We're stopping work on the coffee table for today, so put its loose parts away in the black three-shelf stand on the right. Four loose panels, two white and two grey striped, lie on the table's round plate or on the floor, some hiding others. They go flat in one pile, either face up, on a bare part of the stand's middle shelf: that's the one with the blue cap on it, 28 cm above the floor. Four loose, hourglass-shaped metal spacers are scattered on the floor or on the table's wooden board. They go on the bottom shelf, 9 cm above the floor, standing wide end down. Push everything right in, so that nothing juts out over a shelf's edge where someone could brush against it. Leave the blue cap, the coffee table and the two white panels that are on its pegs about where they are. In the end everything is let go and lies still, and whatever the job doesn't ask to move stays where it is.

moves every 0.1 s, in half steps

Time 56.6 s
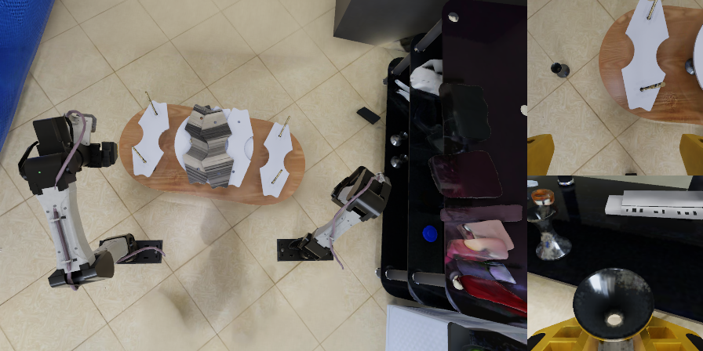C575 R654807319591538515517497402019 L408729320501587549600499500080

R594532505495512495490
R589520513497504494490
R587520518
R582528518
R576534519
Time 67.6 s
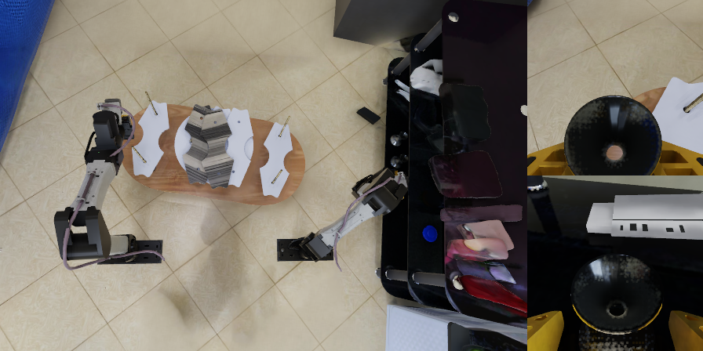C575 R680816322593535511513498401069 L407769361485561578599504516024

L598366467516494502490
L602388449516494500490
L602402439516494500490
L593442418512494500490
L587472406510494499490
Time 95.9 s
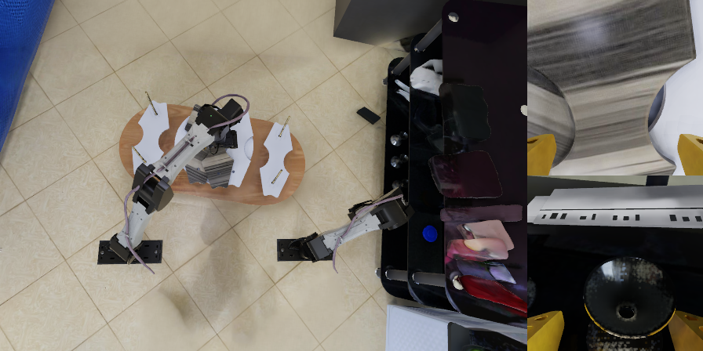C575 R677816297593536512513499401068 L490778343501600510599498511077

L493546495495498505500
L495534495
L495522497
L495516495
L495512495
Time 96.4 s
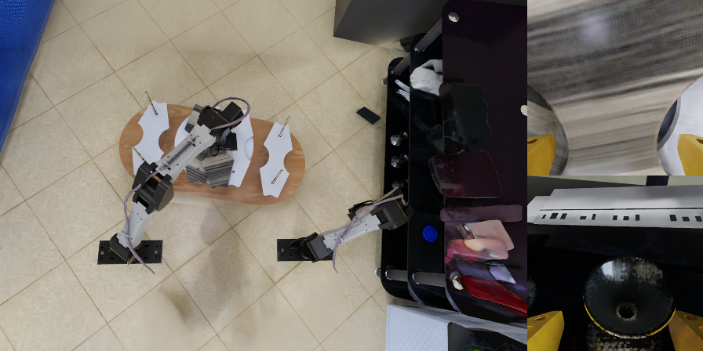C575 R677816297593536512513499401068 L490783343500600509599499511077

L497510496
L497508496
L497508496
L497508496
L495508497
L495508497
L495508497
L497508496
L497508496
L498504498
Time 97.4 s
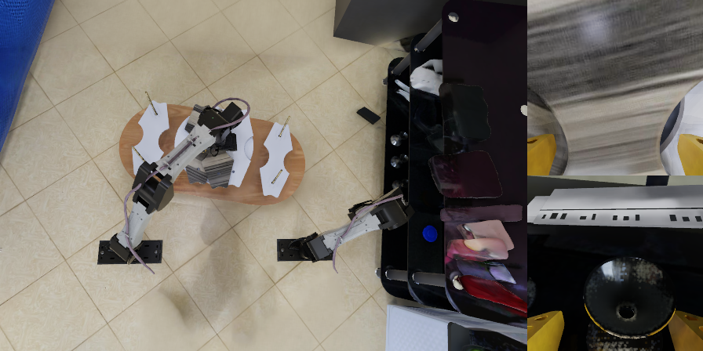C575 R677816297593536512513499401068 L490783343500600508599499512077

L498504498
L498504498
L498504498
L498504498
L498504498
L498504498
L498504498
L498504498
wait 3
R477484495502504498500 L500506498
R454470493504506497500 L500510500
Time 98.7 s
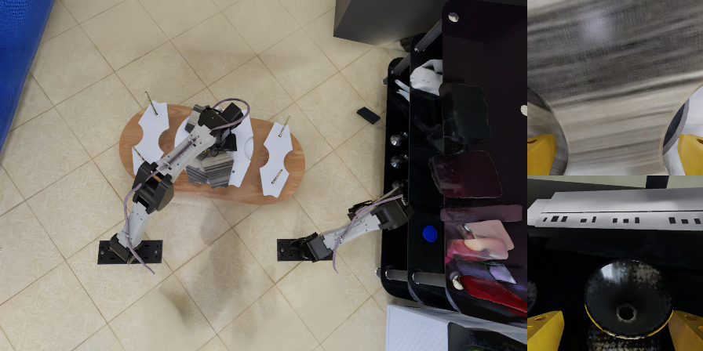C575 R675816297593535512513499401068 L489784342499600508599500512077

R425466487 L500506500500500500465
R415450488504504497500 L500502502500500500465
R415450500505498505500 L502502500500500498483
R417458510504492516500 L504502499500500498483
R415448541510482525500 L504502497500500498483
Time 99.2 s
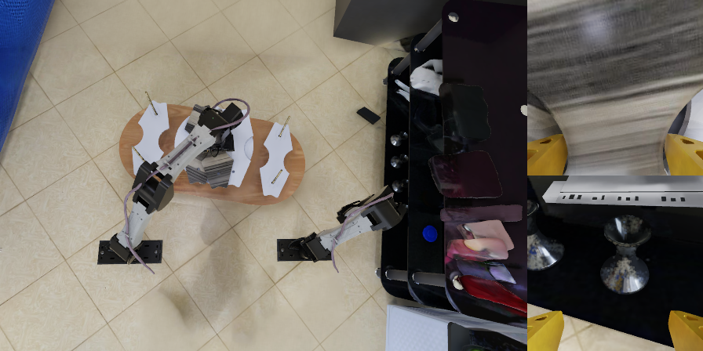C575 R658811296588544514517498401068 L489784343499600508599500512061

R411436566516474530500
R411408594528466524500 L502498500496500501490
R409392608537462521500 L502496500494498501490
R391398599538460523500 L503456504500484488490
R381402588538460523500 L501420504509470476490
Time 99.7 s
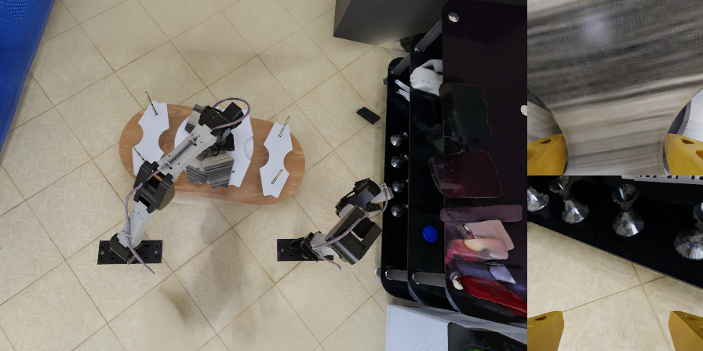C575 R638796311571559538538513408068 L489784342499600507599500515061

R374400579539460521500 L495380507515454465490
R371402569539460521500 L483342509522442458490
R365406558538458523500 L477318509528436454490
R364406550536458523500 L477316507527434452490
R361402543536458523500 L476338501524438456490
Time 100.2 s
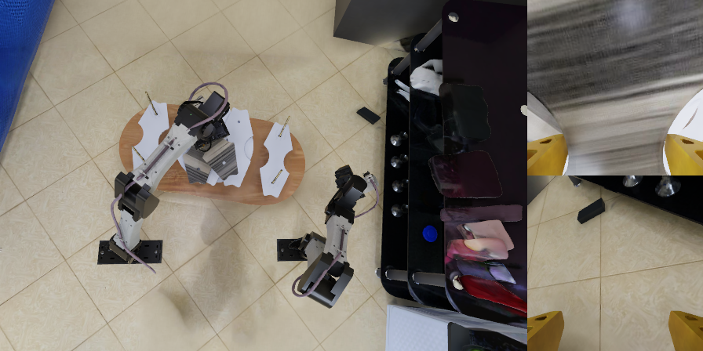C575 R611780321547559566558536427068 L485760345514597521585477547061

R360398537538458523500 L478360499520444459490
R360398524536458525495 L478374503521452465490
R359398515534458525495 L475382506522458471490
R359398504532456528500 L482400499519468475490
R360398496530456528500 L489412496517478477490
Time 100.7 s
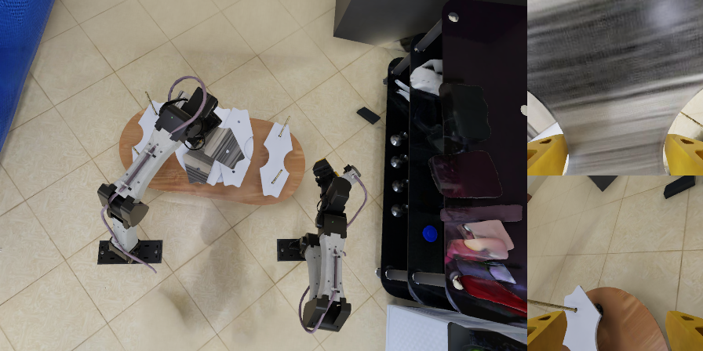C575 R582762324515547587569557456064 L482747346521592532565462566061

R363400488529454530500 L493422495517486481490
R362398480529454530500 L493432495516492486490
R369402473527456530500 L491442495513496490490
R378400469527460530500 L491448495511498492490
R382416469522460529500 L493450495511500492490
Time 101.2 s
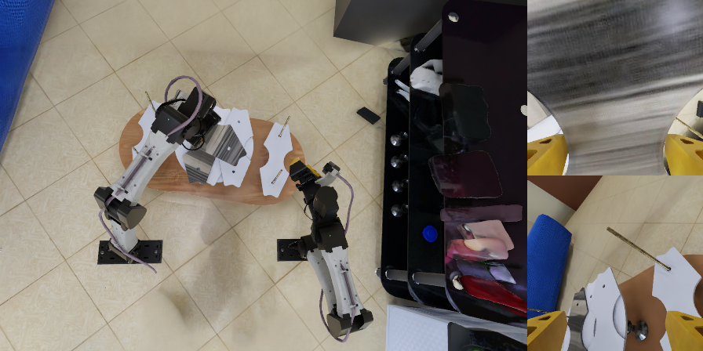C575 R554743320476530592566575493064 L482744346523591535560459568061

R381430471518460530500 L493450495511500492490
R374462468512456529500 L493450495511500492490
R368490467506452527500 L493450495511500492490
R370518470501452524500 L493450495511500492490
R371548474497452521500 L493452495511500492490
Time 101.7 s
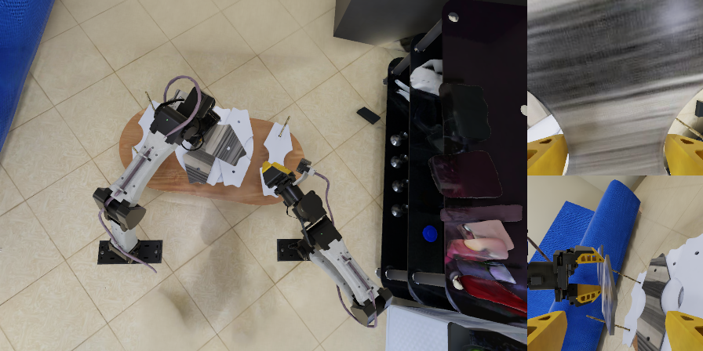C575 R526732315442507581545586525064 L482742346523590536560457568061

R383554487494458517500 L495458497509500495490
R396552495494462515500 L498474498506500497490
R419532516495478509500 L500490500
R434512532497490505500
R451506527498494498500
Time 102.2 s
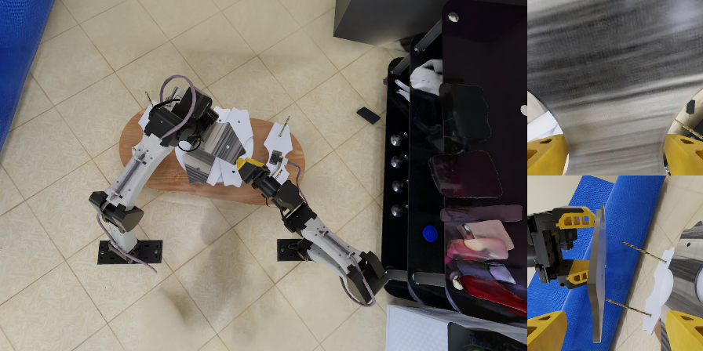C575 R508740320429504571535589530064 L481738345525589539559454566061

R462482520504494499500
R477480505506494501500
R485482496506494501500
R491484491506494501500
R493482491506494501500
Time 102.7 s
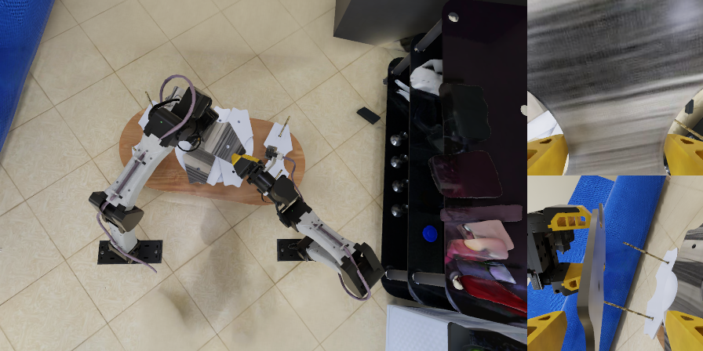C575 R505740323429504570534589530064 L481737345525588539559454566061

R493482491504496501500
R493484491504496501500
R493484493504496501500
R495484493
R493484493
R493484493504496501500
R493484493
R493484493
R493484493
R493484493
R495486495
R495490495
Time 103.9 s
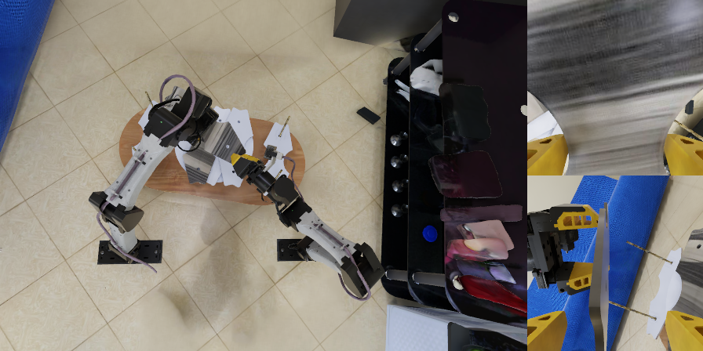C575 R505739322428503569534589531064 L481737345525588540559454566061

R497492494
R497494496
R499494496
R499496496
R499494496
R499494496
R499496496
R499496496
R499496496
R499496496
R499496496
R500496498
R502496498
R502496500
R502496500
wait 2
R495496507502500498500
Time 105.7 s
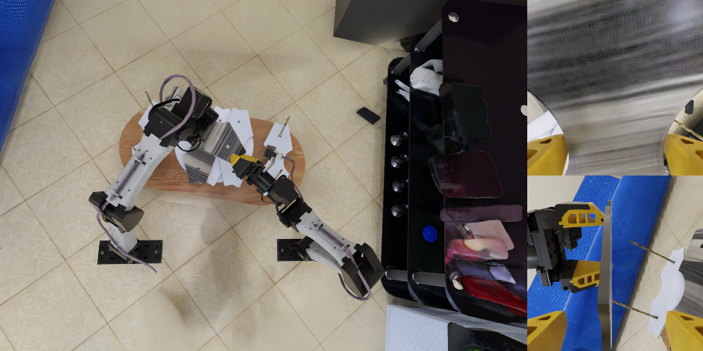C575 R504738322427502568533589533064 L481737345525588540559454566061

R488496514504502497500
R484498516
R482510517
R488512514498502498460
R493510509496502501460
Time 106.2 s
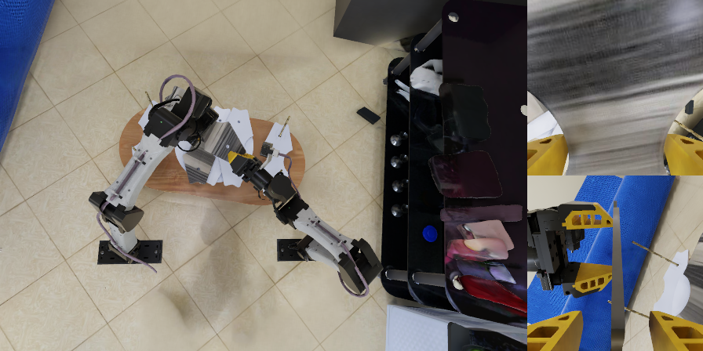C575 R501737324427501568533588534034 L481737345525588540559454566061

R497510507496502501460
R497508507496502501475
R497508507496502501491
R499512506
R499512506 L500502498500500500525
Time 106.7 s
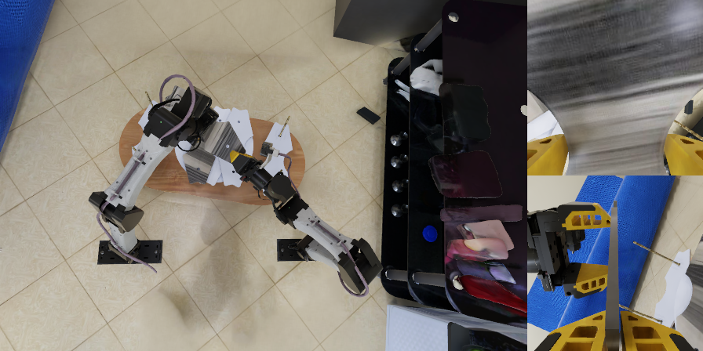C575 R501736324427501568532588534005 L481737345525588540559453566064

R499512506 L500502498500500500525
R499512506 L500502498500500500517
R499510506
R499506504
hold
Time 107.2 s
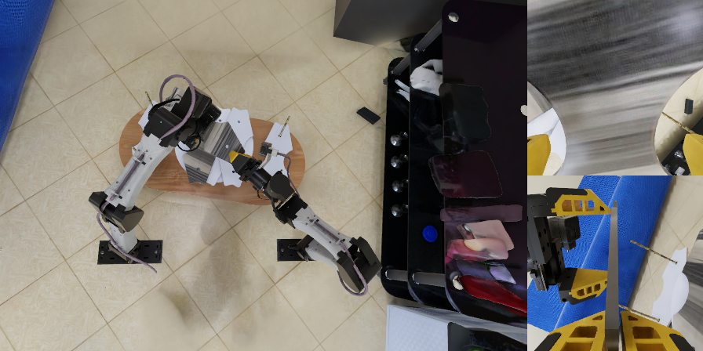C575 R501738324426503568533588533005 L481737346525588540559453566084

hold
hold
L495500497498500502500
L493496493496500503500
R503500504 L495496493494500503500
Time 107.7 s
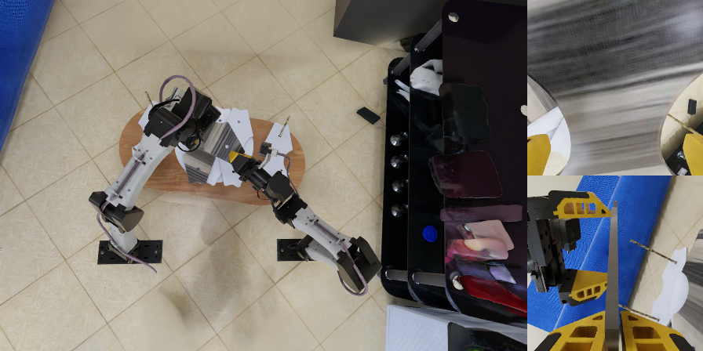C575 R501738324427503568533588533005 L480738344524589538559455567084

L497492496494500503500
R519498493503508504496 L495468493502502500500
R536498483503516506496 L492454485504502497500
R562500479503530508496 L484464470500504498500
R582506482499542508496 L478468459497506496500
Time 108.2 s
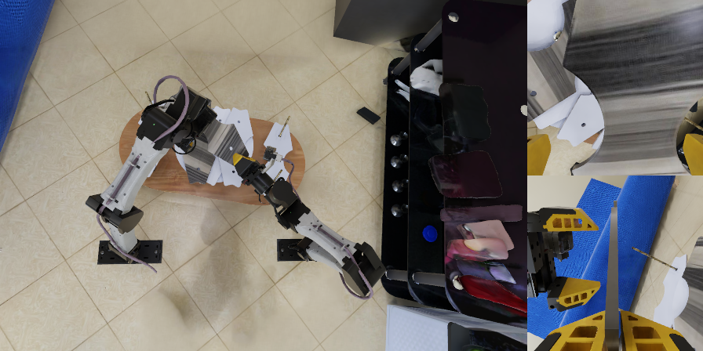C575 R505736321432499573533588533005 L478732340524590538560456567084

R605508499497554510496 L482480458501516506500
R621508511498562514496 L486492460502526514500
R634506521498568516496 L514522484499534522500
R643506526498570516496 L535548503498540527500
R645506525498570516496 L557560516500542526500
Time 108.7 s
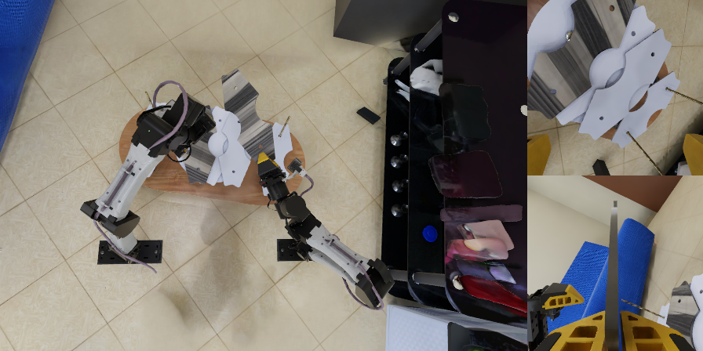C575 R526731322463490593535591524005 L477732335522591535572461557084

R647510527496570517496 L566568525502544526500
R645516523496570517496 L566564525503542524500
R645520521496568517496 L564560521503542524500
R641532522494566515496 L561558519503540524500
R636540521494566515496 L563562519505540523500
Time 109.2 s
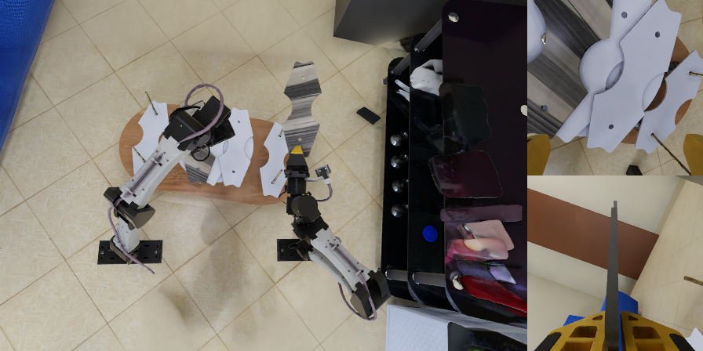C575 R553728328509486599532594510005 L489743338517594531588472538084

R632546515494564515496 L561564517505538521500
R631548511494562515496 L559566516503538522500
R634554505494562515496 L557566516503538522496
R633550499498562514496 L559568516503538522500
R632554493498560514496 L555568514505538521500
